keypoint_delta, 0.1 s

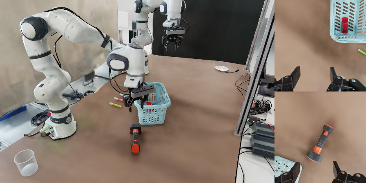R -6 606 856, 0 100 0, -89 0 -46, 70. L 246 438 1354, 1 100 0, -100 1 -9, 63. Camera 857, 0 50 86, 100 0 0

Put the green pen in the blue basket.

R500500500496500498504500502 L499497497502500501493501500
